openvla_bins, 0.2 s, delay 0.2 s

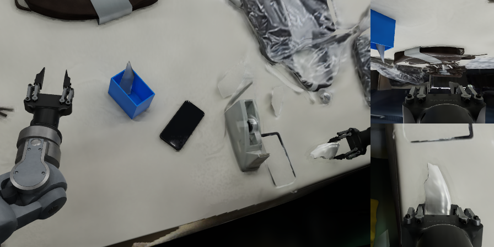R 506 98 1111, -53 39 75, -18 -92 35, 49. L -299 -116 726, -12 -78 61, -96 -7 -28, 46. Camera 865, 31 -39 -87

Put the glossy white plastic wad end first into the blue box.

124 110 94 143 128 119 43 128 128 128 128 128 128 115
